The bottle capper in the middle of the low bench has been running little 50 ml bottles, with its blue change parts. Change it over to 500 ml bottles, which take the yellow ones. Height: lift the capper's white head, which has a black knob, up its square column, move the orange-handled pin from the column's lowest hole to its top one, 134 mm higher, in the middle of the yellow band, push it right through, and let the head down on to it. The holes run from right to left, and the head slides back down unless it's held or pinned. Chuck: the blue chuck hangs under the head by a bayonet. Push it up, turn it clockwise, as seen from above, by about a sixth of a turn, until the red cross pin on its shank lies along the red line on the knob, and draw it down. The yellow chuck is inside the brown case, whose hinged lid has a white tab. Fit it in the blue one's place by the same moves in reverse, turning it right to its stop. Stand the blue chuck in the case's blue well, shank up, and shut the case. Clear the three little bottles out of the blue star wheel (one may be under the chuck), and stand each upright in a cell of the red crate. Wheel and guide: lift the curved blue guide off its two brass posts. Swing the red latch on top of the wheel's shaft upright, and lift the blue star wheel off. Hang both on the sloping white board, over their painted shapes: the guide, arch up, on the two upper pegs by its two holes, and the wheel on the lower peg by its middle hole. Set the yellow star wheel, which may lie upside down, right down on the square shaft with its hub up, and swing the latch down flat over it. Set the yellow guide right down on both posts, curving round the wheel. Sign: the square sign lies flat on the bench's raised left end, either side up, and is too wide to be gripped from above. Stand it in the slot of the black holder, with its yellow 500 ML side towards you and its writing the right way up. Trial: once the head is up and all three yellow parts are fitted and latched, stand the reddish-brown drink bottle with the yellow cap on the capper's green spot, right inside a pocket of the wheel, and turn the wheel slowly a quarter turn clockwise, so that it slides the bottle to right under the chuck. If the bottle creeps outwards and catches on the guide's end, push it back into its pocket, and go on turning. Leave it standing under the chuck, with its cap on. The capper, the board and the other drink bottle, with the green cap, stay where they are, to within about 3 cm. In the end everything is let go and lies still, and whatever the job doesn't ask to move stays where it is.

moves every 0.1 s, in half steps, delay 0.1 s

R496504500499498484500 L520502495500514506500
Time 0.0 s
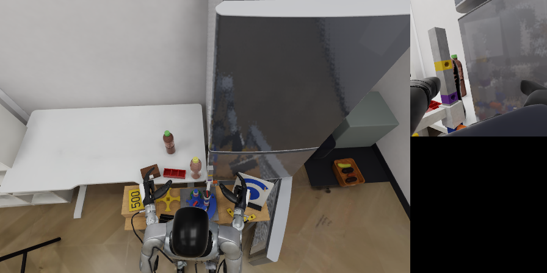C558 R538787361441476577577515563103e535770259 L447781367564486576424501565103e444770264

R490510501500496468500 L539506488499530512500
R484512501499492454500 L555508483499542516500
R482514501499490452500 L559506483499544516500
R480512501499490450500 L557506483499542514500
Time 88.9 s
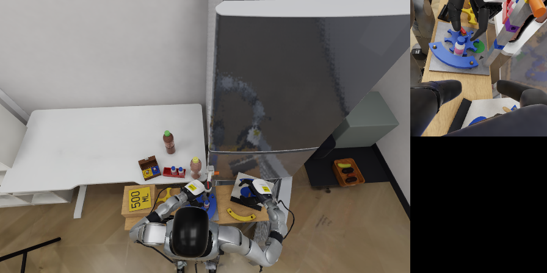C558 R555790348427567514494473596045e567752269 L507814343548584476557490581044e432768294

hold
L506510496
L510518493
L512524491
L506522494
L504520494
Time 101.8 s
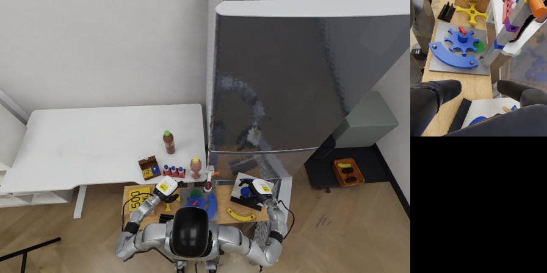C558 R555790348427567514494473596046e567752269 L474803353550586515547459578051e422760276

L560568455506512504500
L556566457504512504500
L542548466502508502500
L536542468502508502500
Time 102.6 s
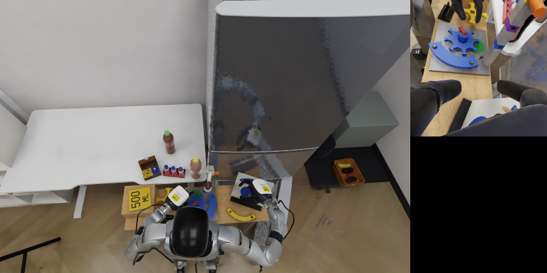C558 R555790348427567514494473596046e567752269 L486817347548586518555455570051e430767275

L529520474498506498500
L527520475498506498500
L525518475498506498500
L525518477
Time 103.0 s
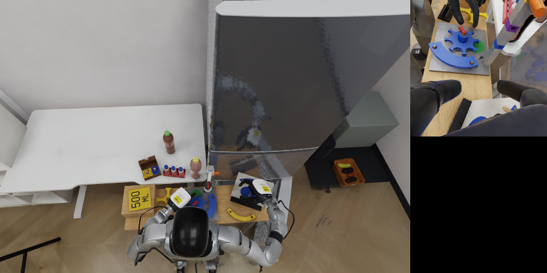C558 R555790348427567514494473596046e567752269 L489820345548586518556454569051e431768275

L525516477500506498500
L523512479
L519508479
L517504479
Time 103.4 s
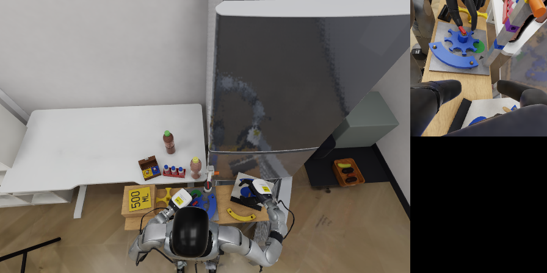C558 R555790348427567514494473596046e567752269 L490822345548586519557453568051e433769276

L517504481
L517504481
L517504479
L513502483
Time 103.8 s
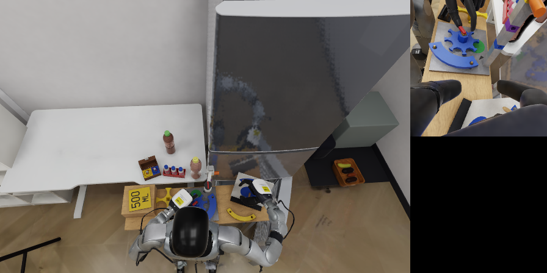C558 R555790348427567514494473596046e567752269 L491822344548586518557453568051e433769276

L507502490
L504500494
L502500496
L502500498
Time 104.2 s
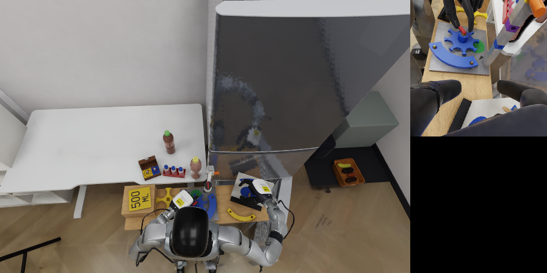C558 R555790348427567514494473596046e567752269 L492823343549585517557453568051e433769275

hold
hold
L506506506
L513512511
L515510513
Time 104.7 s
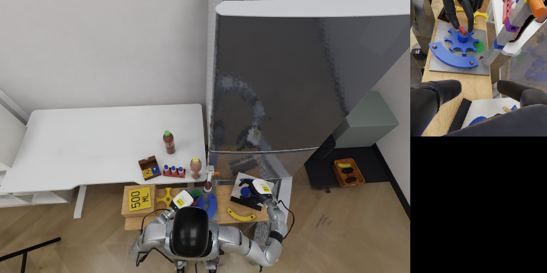C558 R555790348427567514494473596046e567752269 L493823343550585517557453567051e433769276

L511502513
L507488512
L507478510
L509466512
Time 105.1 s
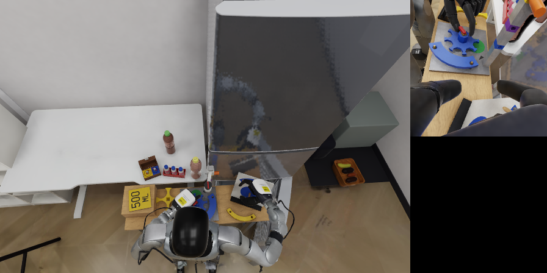C558 R555790348427567514494473596046e567752269 L495824344548586516558455568052e435770277

L509460514
L511458517
L511462517
L511470517
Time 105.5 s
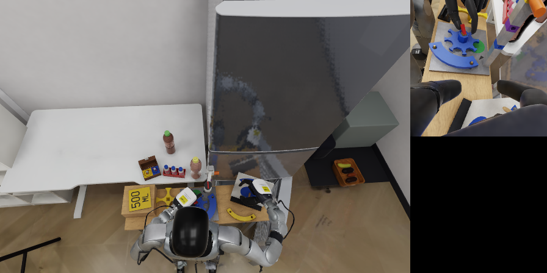C558 R555790348427567514494473596046e567752269 L497819345549586516558454567052e434769276

L511472517
L507478516
L505482514
L503488512
